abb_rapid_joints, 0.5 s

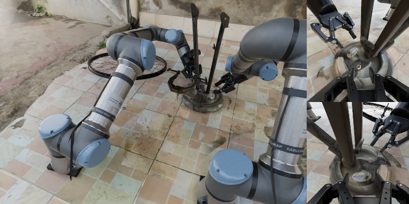R joints -92 -121 -99 -59 136 -102, 591 -272 85, -8 72 -69, 99 11 -1, 71. L joints -103 -150 -41 -110 51 132, 642 -155 82, -53 -53 -66, -71 71 0, 43. Camera -400 -177 768, 74 21 -64, 27 -96 0
T_ROB_R: MoveAbsJ [-92.1,-121.4,-99.0,-58.7,135.8,-102.2], vmax, fine, tool0;
T_ROB_R: g_MoveTo 71.1;
T_ROB_L: MoveAbsJ [-103.3,-150.1,-40.8,-109.6,50.7,132.4], vmax, fine, tool0;
T_ROB_L: g_MoveTo 42.6;

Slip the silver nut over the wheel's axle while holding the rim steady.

T_ROB_R: MoveAbsJ [-92.4,-120.8,-98.5,-59.7,135.7,-102.6], vmax, fine, tool0;
T_ROB_R: g_MoveTo 70.7;
T_ROB_L: MoveAbsJ [-103.0,-149.8,-40.0,-110.3,51.0,132.6], vmax, fine, tool0;
T_ROB_L: g_MoveTo 42.2;
